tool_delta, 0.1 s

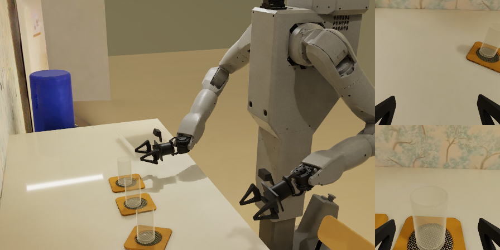R -214 784 1762, -93 5 -38, -38 0 93, 89. L 199 725 1195, -87 38 -31, -34 0 94, 89. Base. Head -12 57. Camera 912, 0 34 94, 100 0 0

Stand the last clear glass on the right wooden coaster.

R516501483501500500501 L500500500 B500500500
